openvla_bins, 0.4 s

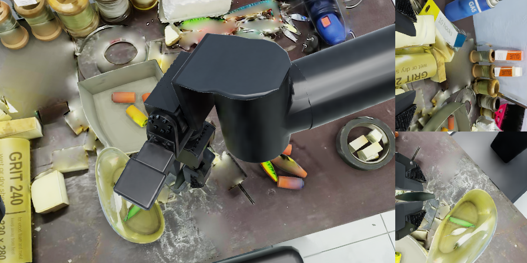R -26 74 661, -3 49 87, -89 -41 20, 16. L -376 85 627, 0 -61 79, 100 0 0, 82. Camera 767, 0 -31 -95

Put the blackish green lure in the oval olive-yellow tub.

89 145 115 104 142 156 5 128 128 128 128 128 128 255
